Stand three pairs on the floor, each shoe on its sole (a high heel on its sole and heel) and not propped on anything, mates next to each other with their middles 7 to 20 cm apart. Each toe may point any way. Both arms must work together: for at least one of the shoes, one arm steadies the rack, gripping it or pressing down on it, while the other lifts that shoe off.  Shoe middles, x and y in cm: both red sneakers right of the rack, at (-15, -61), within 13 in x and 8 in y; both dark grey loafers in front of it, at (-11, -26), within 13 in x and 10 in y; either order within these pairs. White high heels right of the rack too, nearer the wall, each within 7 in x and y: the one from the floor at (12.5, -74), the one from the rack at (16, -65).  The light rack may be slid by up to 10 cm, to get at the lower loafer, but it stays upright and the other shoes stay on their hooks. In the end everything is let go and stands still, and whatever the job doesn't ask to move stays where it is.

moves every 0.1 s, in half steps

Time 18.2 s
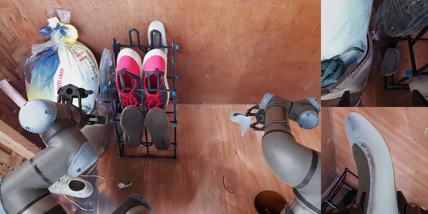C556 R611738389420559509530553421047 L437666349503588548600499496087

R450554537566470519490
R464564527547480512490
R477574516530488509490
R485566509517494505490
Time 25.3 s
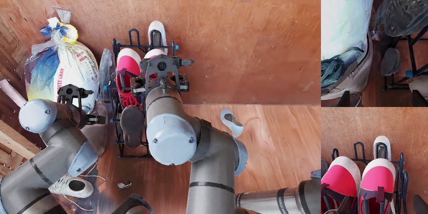C556 R500609356492544590600500508088 L437666349503588548600499496087

R490496502
R496500501
hold
hold
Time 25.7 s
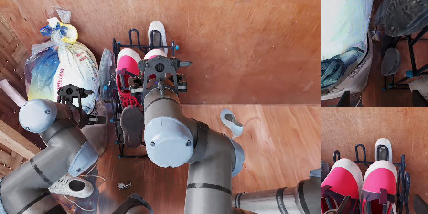C556 R500609356492542590600500508088 L437666349503588548600499496087

hold
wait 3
R500510510498500500492
R500524520498500500492
R496538535498500500492
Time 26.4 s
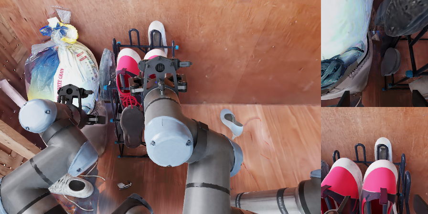C556 R500610356492542590600500508088 L437666349503588548600499496087

R494552548
R493550554
R494546558
R494540558
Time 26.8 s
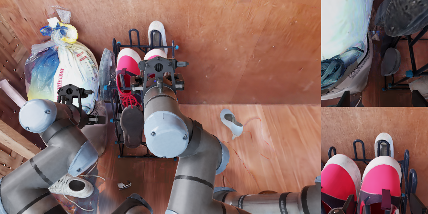C556 R499616363492543590600501508080 L437666349503588548600499496087

R494534558
R497528551
R498522543
R497516531
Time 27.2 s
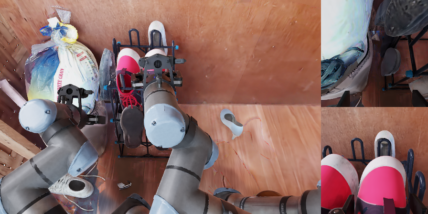C556 R498619369492543590600501508080 L437666349503588548600499496087

R497510519
R498506511
R499504506
R499502504500498498460
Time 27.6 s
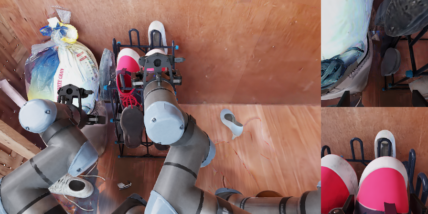C556 R498620371492542590600501508080 L437666349503588548600499496087

R500502502500498498460
R500502502500500498460
hold
R500500500500500500460
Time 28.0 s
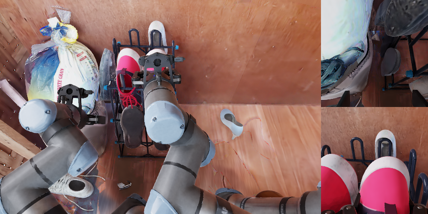C556 R498620371492543590600500509059 L437666349503588548600499496087

R500500500500500500460
R500500500500500500460
R500500500500500500460
R501492504
R499484508
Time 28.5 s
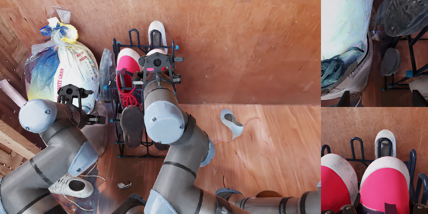C556 R498620371492543590600500509059 L437666349503588548600499496087

R500472520
R500462533
R501450540
R502442544
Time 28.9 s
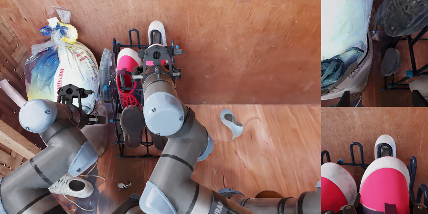C556 R498617374492543590600499509059 L437666349503588548600499496087

R503410538504500501490
R503380530506500501490
R504340522511500502490
R504312513511500502490
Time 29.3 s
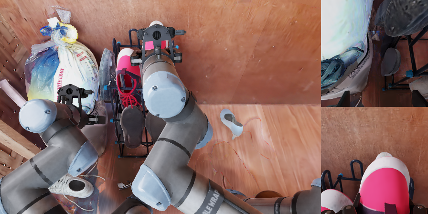C556 R498604379492541591600500509059 L437666349503588548600499496087

R506290511513500502490
R508278509513500502490
R507276507513500502490
R507278507513500502490
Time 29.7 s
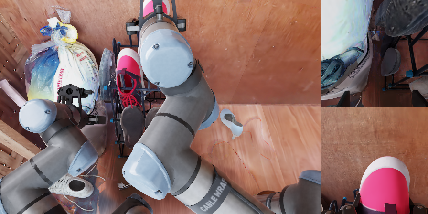C556 R498578380492536593600500509059 L437666349503588548600499496087

R507300505513500502490
R507320505511500502490
R507362503508500501490
R507396503506500501490
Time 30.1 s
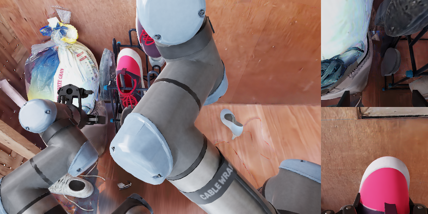C556 R499558381492533594600500509059 L437666349503588548600499496087

R504432501
R504460501
R504476499
R504488499
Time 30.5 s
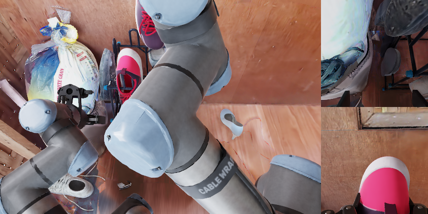C556 R499550381492531595600500509059 L437666349503588548600499496087

R504492499
R502494500
R502496500
hold
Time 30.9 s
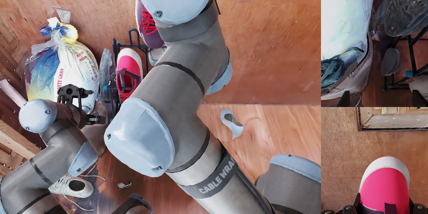C556 R499550381492531595600500509059 L437666349503588548600499496087

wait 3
R518502499
R535504500498502500490
R583510499494506501490
R626514500492508499490
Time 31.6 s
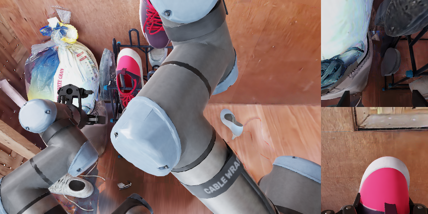C556 R504550381493532595600500508059 L437666349503588548600499496087

R668520498488510500490
R699526497486510499490
R712542493480512500490
R719556487475510498490
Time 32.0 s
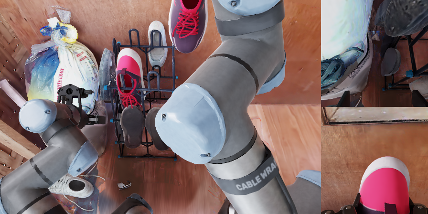C556 R526553381497537593600500503059 L437666349503588548600499496087

R712584479469510499490
R702606470464508500490
R682634461457506499490
R665656454453506500490
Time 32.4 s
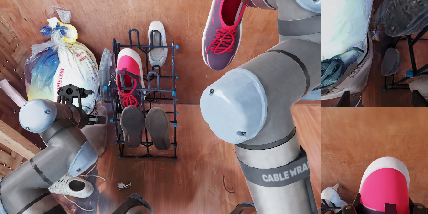C556 R548562379500548588600500500059 L437666349503588548600499496087

R643676446447504501490
R628690443445502502490
R615700439441502502490
R606704436441500502490
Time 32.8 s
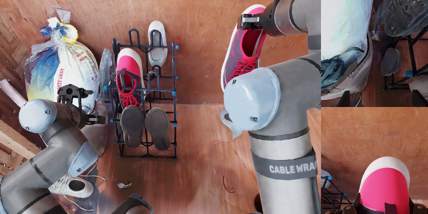C556 R567587373502568573600499498059 L437666349503588548600499496087

R602706435441500502490
R600708435440500503490
R600708433440500503490
R598708434440500503490
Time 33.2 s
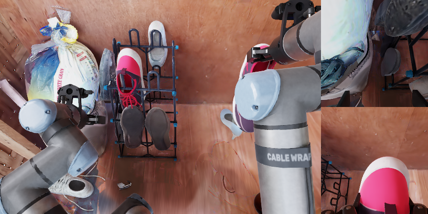C556 R580612365502584554600499498059 L437666349503588548600499496087

R598710436440500503490
R598710436440500503490
R598710436441500502490
R596710436441500502490
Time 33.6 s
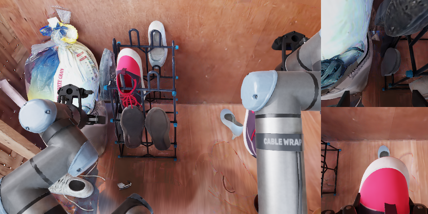C556 R592637358501595532600499498059 L437666349503588548600499496087

R592712437444500504490
R586714438444500504490
R575718442448500503490
R567722443450500503490
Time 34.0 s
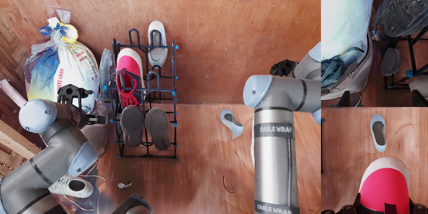C556 R602662351500600509600500498059 L437666349503588548600499496087

R554726448456500502490
R545728453460500501490
R531730458464500500490
R520732462468500502490
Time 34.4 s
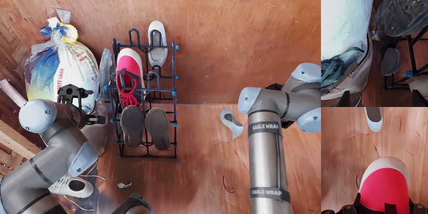C556 R608689346500600492600500498059 L437666349503588548600499496087

R512734465472500501490
R506736466474500501490
R503728469476500500490
R501722471478500500490
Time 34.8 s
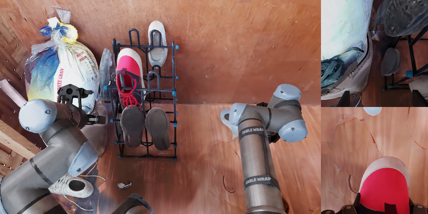C556 R610717342500598480600500499059 L437666349503588548600499496087

R499700482484502501490
R497682494488502500490
R497658505492500499490
R498638511
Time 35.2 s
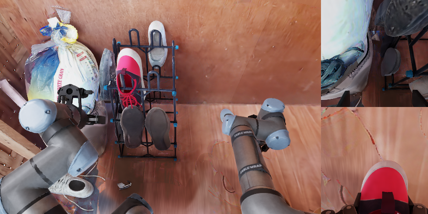C556 R610740341500597475600500498059 L437666349503588548600499496087

R498612513
R498592511
R499570508
R499556504
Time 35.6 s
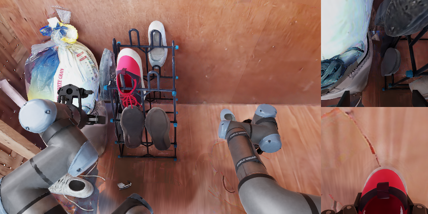C556 R610751343500597474600500499058 L437666349503588548600499496087

R498538502
R498524500
R500500500
hold
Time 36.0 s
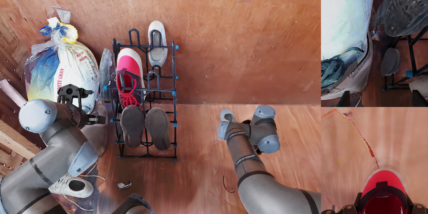C556 R610753343500597474600499499058 L437666349503588548600499496087

hold
hold
hold
hold
R500500500500500500524
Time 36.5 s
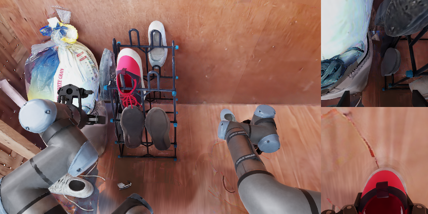C556 R610753343500597474600500499058 L437666349503588548600499496087

R500500500502500500524
R500500500502500500524
R500500500502500500524
R500488500500500500520
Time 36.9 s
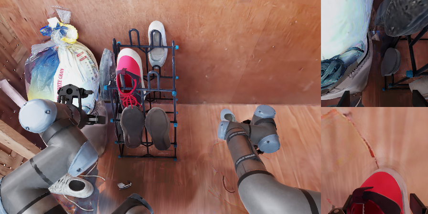C556 R610753344500597474600500499081 L437666349503588548600499496087

R498474502
R499444508
R500418514
R501402516
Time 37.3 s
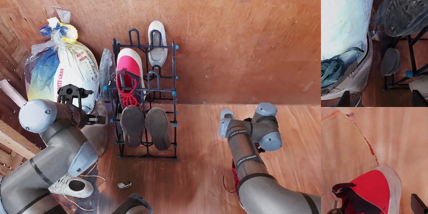C556 R610748344500597474600500499082 L437666349503588548600499496087

R499396518
R499410516
R500428512
R499452508
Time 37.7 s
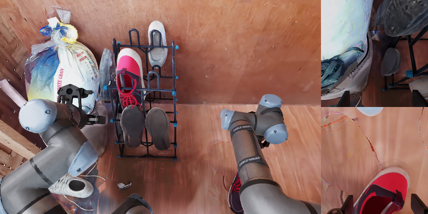C556 R610737346500597474600500499082 L437666349503588548600499496087

R499470506
R499484504
R498490502
R498494502
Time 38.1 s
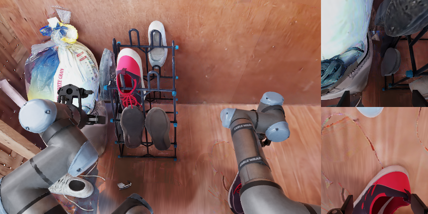C556 R610735346500597474600500499082 L437666349503588548600499496087

R500496502
hold
hold
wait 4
R505504493500508500505
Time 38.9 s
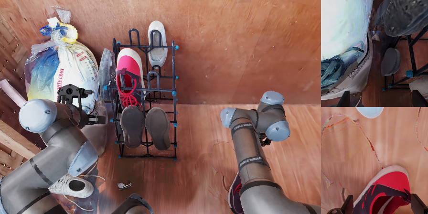C556 R610734346500597474600500498082 L437666349503588548600499496087

R510508488500516500505
R526518475500538500505
R540528460500558500505
R548534453500570502500
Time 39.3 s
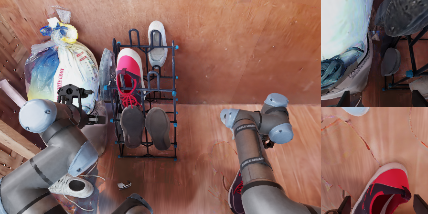C556 R612735344497597475599499485088 L437666349503588548600499496087

R552538448500578502500
R542548452500568502500
R533558456500556500500
R518568464500538500500
